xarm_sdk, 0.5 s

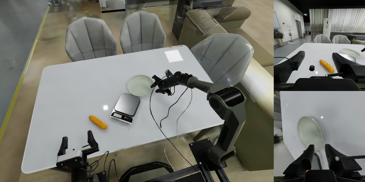R 443 -127 77, 39 40 -83, -58 -59 -56, 30. L 181 308 198, 100 8 -2, 8 -100 -5, 83. Camera -26 92 784, 55 -11 -83, -20 -98 0
right.set_servo_cartesian([442.8, -126.6, 76.8, -145.8, 0.1, -44.2])
right.set_gripper_position(305)
left.set_servo_cartesian([180.9, 308.4, 198.0, -115.3, -86.8, -60.1])
left.set_gripper_position(850)

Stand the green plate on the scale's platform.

right.set_servo_cartesian([453.2, -120.8, 49.8, -146.1, 0.4, -44.1])
right.set_gripper_position(299)
